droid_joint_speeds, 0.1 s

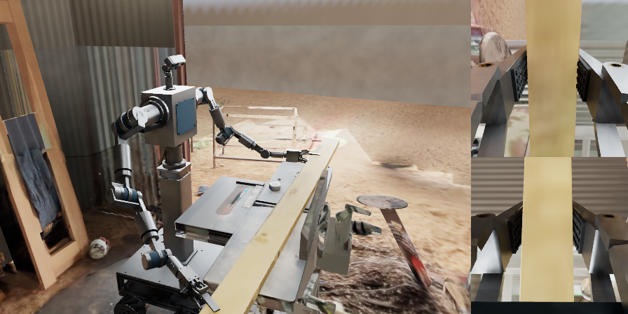R joints 123 -53 -89 -19 25 -28 98, 635 -884 17, 81 -58 1, 1 0 -100, 35. L joints -100 -66 109 -56 -51 -30 -72, 738 647 17, 99 16 -1, 1 0 100, 35. Camera 992 -1672 847, -32 88 -34, 94 34 0

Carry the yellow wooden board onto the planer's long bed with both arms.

[-0.01, 0.00, 0.01, -0.04, 0.02, 0.03, -0.02, 1.00, 0.00, 0.00, 0.00, 0.00, 0.00, 0.00, 0.00, 1.00]
